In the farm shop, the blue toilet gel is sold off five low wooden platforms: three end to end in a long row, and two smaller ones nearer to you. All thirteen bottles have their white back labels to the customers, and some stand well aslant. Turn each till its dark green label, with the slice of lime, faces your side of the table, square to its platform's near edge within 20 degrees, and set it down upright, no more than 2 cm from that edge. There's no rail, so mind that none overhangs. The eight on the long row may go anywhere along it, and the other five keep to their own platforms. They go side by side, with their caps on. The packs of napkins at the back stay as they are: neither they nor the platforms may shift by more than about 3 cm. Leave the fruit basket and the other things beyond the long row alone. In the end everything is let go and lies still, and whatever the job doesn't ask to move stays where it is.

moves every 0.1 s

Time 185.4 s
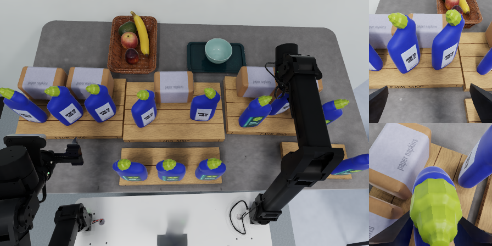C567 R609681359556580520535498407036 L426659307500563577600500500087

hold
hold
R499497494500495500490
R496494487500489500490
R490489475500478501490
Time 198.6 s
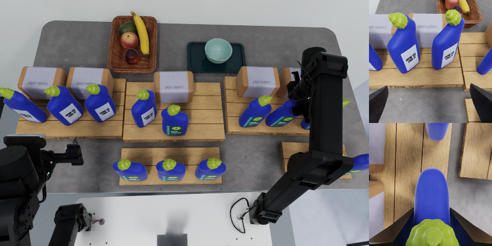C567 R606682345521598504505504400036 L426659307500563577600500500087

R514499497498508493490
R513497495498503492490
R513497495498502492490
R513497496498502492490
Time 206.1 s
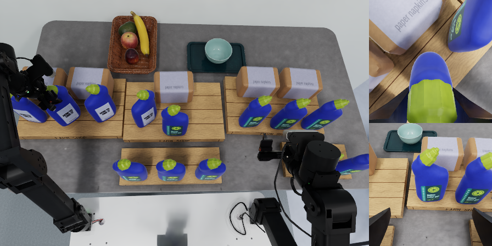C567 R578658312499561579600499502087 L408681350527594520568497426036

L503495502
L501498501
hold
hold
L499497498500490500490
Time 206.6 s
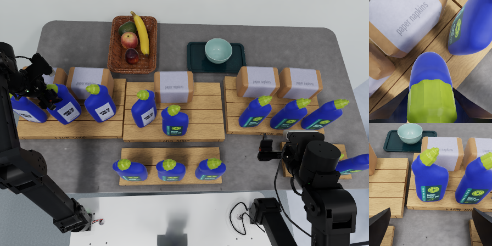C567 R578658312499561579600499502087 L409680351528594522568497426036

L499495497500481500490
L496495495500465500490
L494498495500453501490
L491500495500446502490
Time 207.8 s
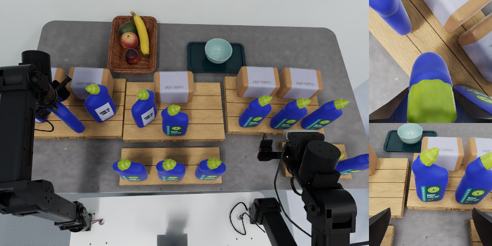C567 R578658312499561579600499502087 L409678341477595520555496583036

L483500489499442506490
L483501490499453507490
L483503491498463508490
L484500493498479509490
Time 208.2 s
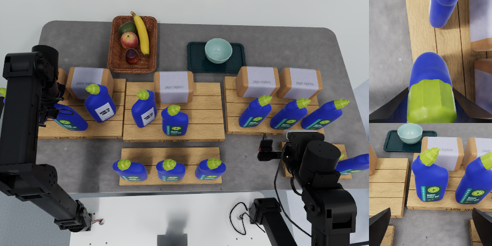C567 R578658312499561579600499502087 L408680338473596504506497600036

L485499496498490510490
L486497497498497510490
L485497498498499510490
L486498497498499510490
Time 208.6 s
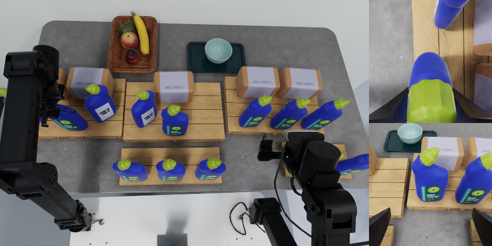C567 R578658312499561579600499502087 L408680338472596503501497600036

L485498497498499510490
L487498498498499509490
L490498498498500507490
L493499498499500504490
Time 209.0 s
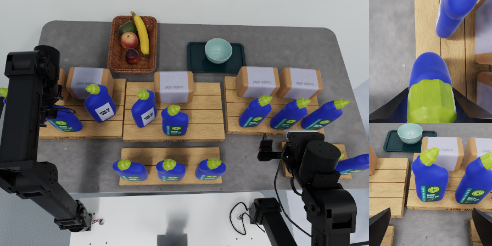C567 R578658312499561579600499502087 L406679338466594501501499600036

L496499499
L498499500
L498499500
L498499500
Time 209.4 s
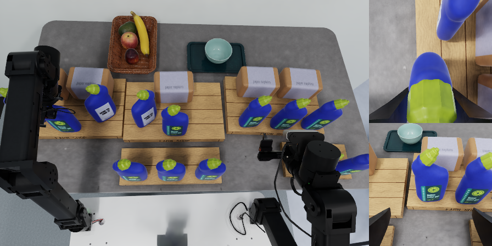C567 R578658312499561579600499502087 L405679337465594501501499600036

hold
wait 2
L499505502501500501490
L498510505502500502490
L499513505
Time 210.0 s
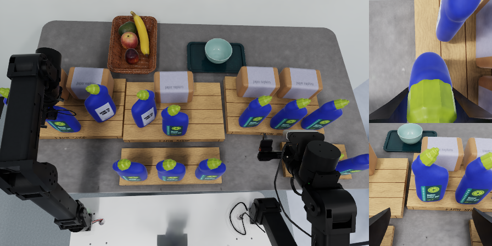C567 R578658312499561579600499502087 L404682338464593502501499600036

L499513504
L502510501500500499490
L504509500499500498490
L504508501498500498540
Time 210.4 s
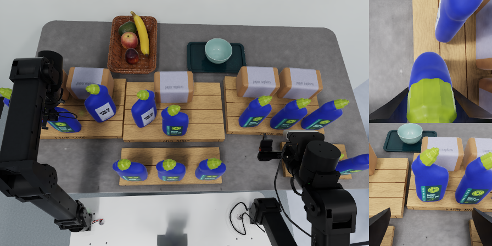C567 R578658312499561579600499502087 L404684338462593503501498600038

L504507501498500498540
L504505501499500497540
L505503501500500497527
L502494502500501501512
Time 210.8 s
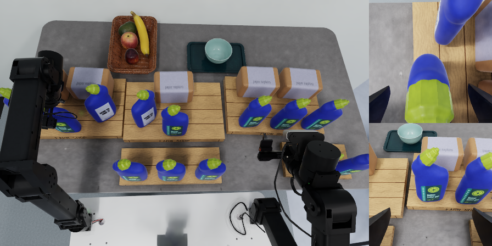C567 R578658312499561579600499502087 L403684338461592503501497600083

L500486502500503505505
L486479504498506506500
L472477506496509505500
L459475513495511504500
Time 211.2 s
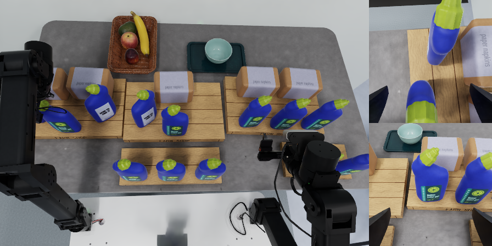C567 R578658312499561579600499502087 L394671341451587508508495600087

L457476519495512504500
L468485518495511502500
L479493513495509500500
L494502508496506497500
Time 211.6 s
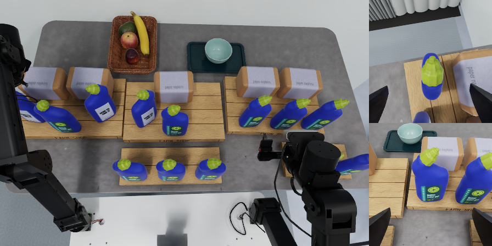C567 R578658312499561579600499502087 L381662346445583511518499598087

L501508505497503496500
L505511504498502495500
L506511504498502495500
L506511504499502496500
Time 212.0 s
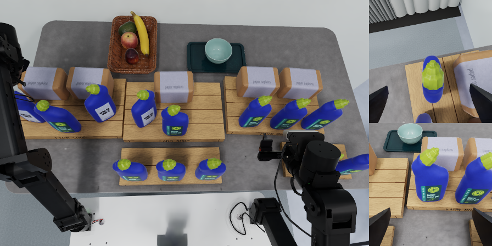C567 R578658312499561579600499502087 L380662346446583510519501598087

L506511504499501495500
L505508504500501496500
L503504503
L502502501
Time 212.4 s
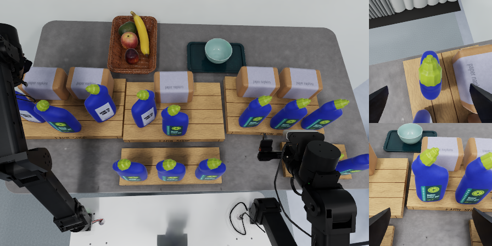C567 R578658312499561579600499502087 L381664346448585510520500598087

L501502501
hold
hold
hold
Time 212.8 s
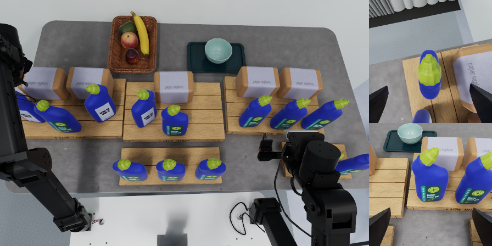C567 R578658312499561579600499502087 L381665347449585510520500598087

hold
L498507501
L496515501
L492526502500500500500
L489531503
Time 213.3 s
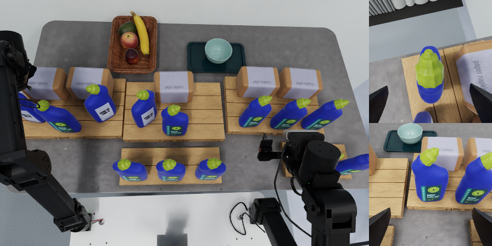C567 R578658312499561579600499502087 L380673346450586508520503598087

L487535504501499500489
L487535505501499500489
L490526504502500500479
L492518503502500501485
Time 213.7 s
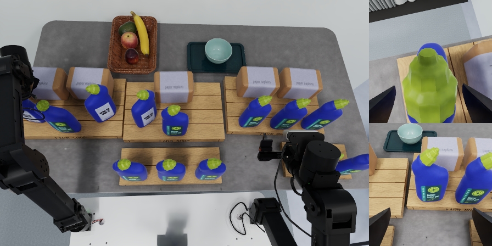C567 R578658312499561579600499502087 L376687347450587507519503598067

L495506503502500501460
L497499502501500501460
L498497500501500501460
L498497499500500501462
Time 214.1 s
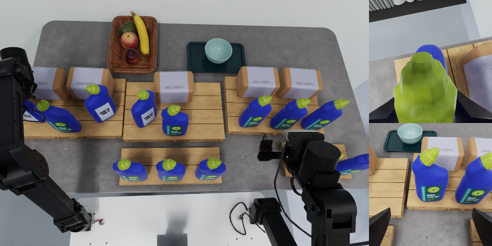C567 R578658312499561579600499502087 L376688347450586508519502598038

L498497499500500501463
L498497499500500501463
L499491499
L499485500
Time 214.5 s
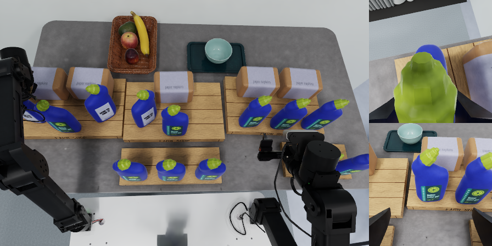C567 R578658312499561579600499502087 L376688347451587507519503598038

L498483500
L495482501502499503490
L494486501502499504490
L494489501502499504490
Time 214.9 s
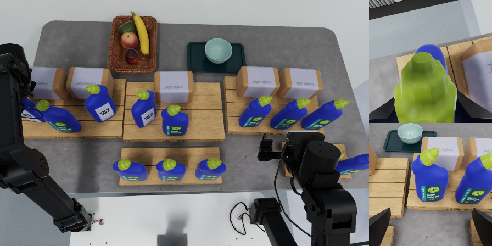C567 R578658312499561579600499502087 L377686347453588507520503598038

L495491501502499504490
L494491502502499504490
L494491502502499504490
L494491502502499504490
L495492501502499504490
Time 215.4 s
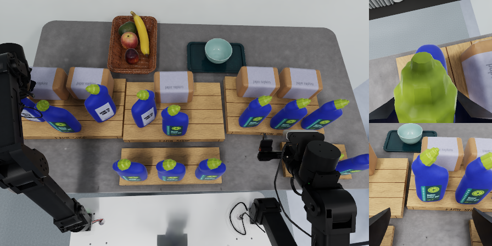C567 R578658312499561579600499502087 L376685347452588507520503598038

L495494501501499503490
L496495501
L498497500
hold
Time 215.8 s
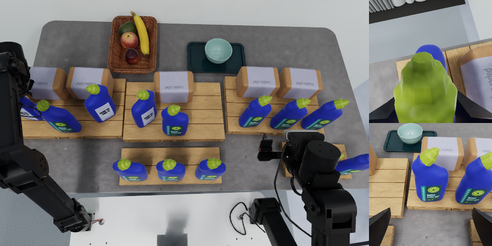C567 R578658312499561579600499502087 L376683348450586508519502598038

hold
hold
L503496492500503500490
L507492486500507500490
L515483473500514500490
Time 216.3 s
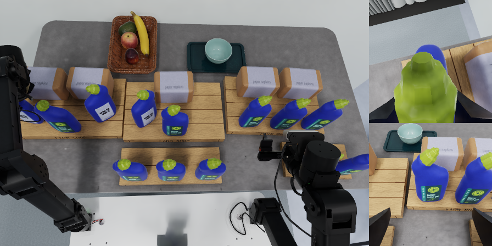C567 R578658312499561579600499502087 L377682343450586509524504597038

L522478466501519499490
L531478461501524498490
L536481462501526498490
L545487466501529498490
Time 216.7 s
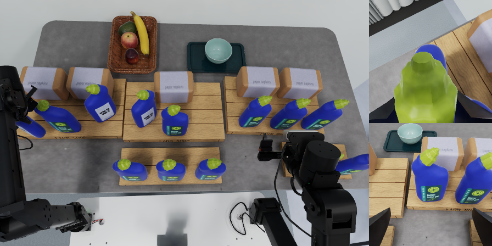C567 R578658312499561579600499502087 L387673327453585523549504587038

L554491470501532497490
L560496477501532496490
L562499482501530497490
L566501488501530497490
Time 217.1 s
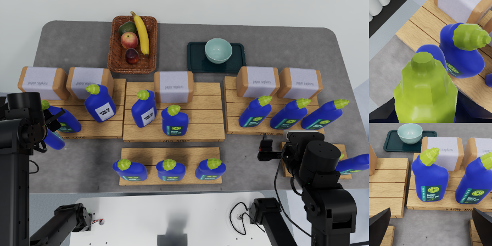C567 R578658312499561579600499502087 L408670318465586538578504563038

L569502490501531496490
L570502493501531497490
L570502494500530497490
L570501496500529497490
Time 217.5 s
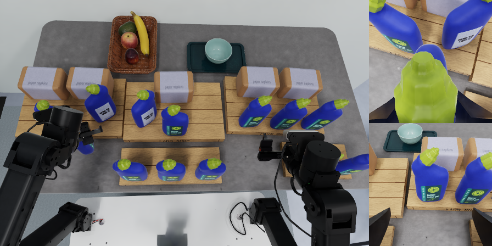C567 R578658312499561579600499502087 L430671316482586548595503531038

L569501496500528497490
L570501497501529498490
L571499498502529497490
L572498499502529496490
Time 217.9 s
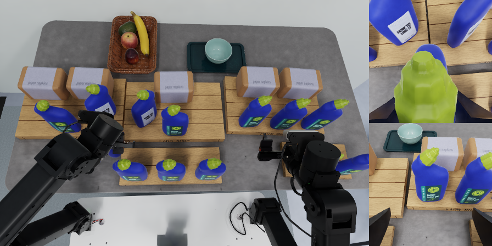C567 R578658312499561579600499502087 L458673314501586551599505489038

L573498498501529496490
L576499497500531496490
L577500496499532496490
L577499497499532496490
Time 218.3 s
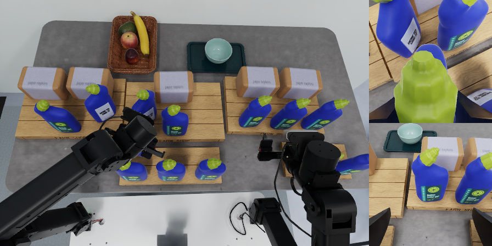C567 R578658312499561579600499502087 L479674315516586548591506459038

L577499498499532496490
L575498500499532495490
L573499501498531495490
L573500505498533495490
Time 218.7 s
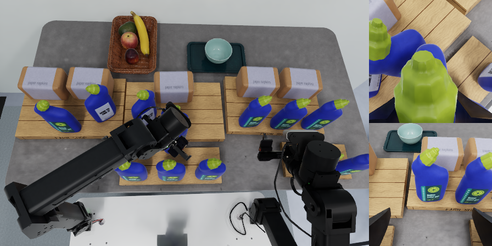C567 R578658312499561579600499502087 L507676319532587536567506426038

L574502508498535495490
L567505515498537495490
L558508520497538496490
L541511523497536496490
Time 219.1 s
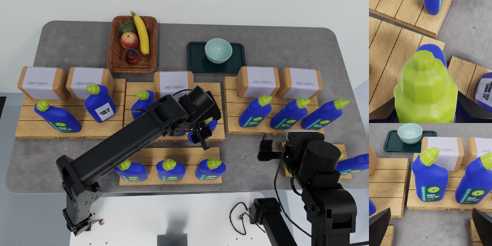C567 R578658312499561579600499502087 L528680329543588521534506406038

L530514523496534496490
L520511514495528496490
L516507506495523495490
L513500493494516494490
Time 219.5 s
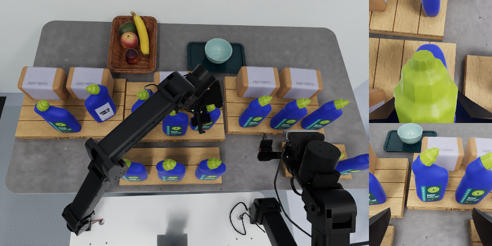C567 R578658312499561579600499502087 L530685341543589511511507401038

L513496486493511493490
L513494484493507492490
L513495486493506492490
L513495486493506492490
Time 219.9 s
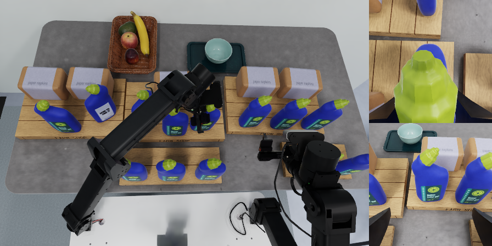C567 R578658312499561579600499502087 L531686340543590508506506400038

L513493486493506492490
L512494488494505493490
L509497490495504495490
L506500493496502497490
